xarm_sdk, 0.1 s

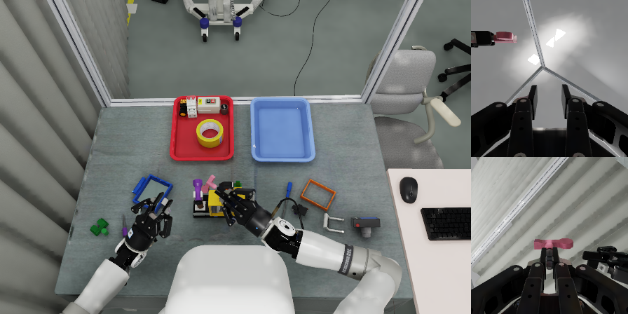R 411 20 344, 61 79 11, -51 49 -71, 10. L 388 177 338, 58 -55 61, 61 78 12, 31. Camera -14 -23 1292, 49 0 -87, 1 -100 0
right.set_servo_cartesian([411.0, 19.8, 344.1, -81.4, 44.4, -31.5])
right.set_gripper_position(100)
left.set_servo_cartesian([387.7, 176.9, 337.9, 11.4, 51.8, -29.0])
left.set_gripper_position(298)

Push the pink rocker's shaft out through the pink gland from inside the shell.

right.set_servo_cartesian([402.1, 33.8, 312.2, -77.0, 61.7, -25.4])
right.set_gripper_position(0)
left.set_servo_cartesian([386.8, 174.5, 330.1, 29.2, 47.4, -15.8])
left.set_gripper_position(239)
